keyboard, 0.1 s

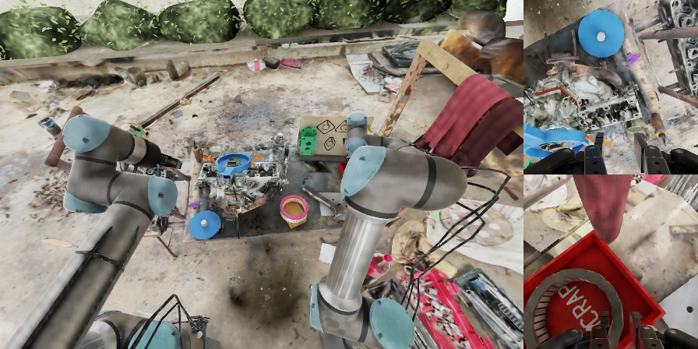R 431 853 685, 21 97 -15, -60 0 -80, 25. L -301 547 499, 19 85 50, -94 0 35, 35. Camera 924, -1 77 63, 100 2 0

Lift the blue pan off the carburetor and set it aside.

R> x1 L> x1
